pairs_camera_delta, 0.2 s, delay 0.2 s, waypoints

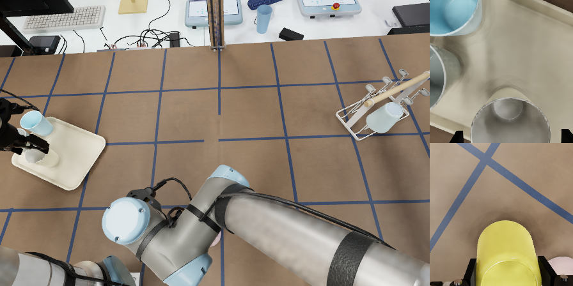R -134 258 676, 5 41 91, 81 -55 21, 62. L -609 31 795, 5 42 91, 100 -4 -4, 87. Camera 795, -5 -41 -91

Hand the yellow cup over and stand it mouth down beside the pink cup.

R: position x=+1 y=+6 z=+13 rotation rx=-0.2 ry=+0.1 rz=+0.6 grip=-40 | L: position x=+1 y=+10 z=+22 rotation rx=+0.0 ry=+0.5 rz=+0.0 grip=+1
